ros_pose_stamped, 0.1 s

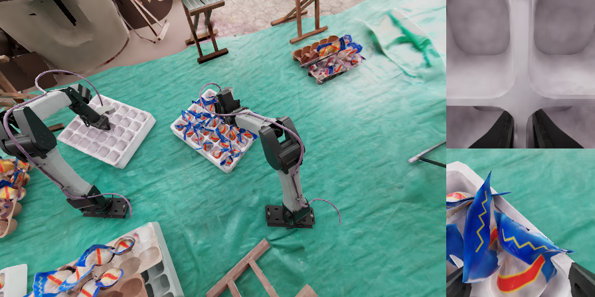R 519 -112 83, 76 14 -64, 18 -98 0, 73. L 382 511 50, -1 0 -100, -35 -94 0, 14. Camera -20 -137 788, 38 4 -92, 5 -100 -2
right_pose: {position: {x: 0.5194, y: -0.1117, z: 0.0830}, orientation: {x: -0.901, y: -0.083, z: -0.424, w: 0.042}}
right_gripper: {position: 0.0727}
left_pose: {position: {x: 0.3824, y: 0.5114, z: 0.0504}, orientation: {x: -0.984, y: 0.177, z: 0.005, w: 0.000}}
left_gripper: {position: 0.0138}

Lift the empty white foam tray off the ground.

right_pose: {position: {x: 0.5175, y: -0.1128, z: 0.0811}, orientation: {x: -0.903, y: -0.084, z: -0.419, w: 0.039}}
right_gripper: {position: 0.0740}
left_pose: {position: {x: 0.3823, y: 0.5118, z: 0.0504}, orientation: {x: -0.984, y: 0.177, z: 0.005, w: 0.001}}
left_gripper: {position: 0.0000}
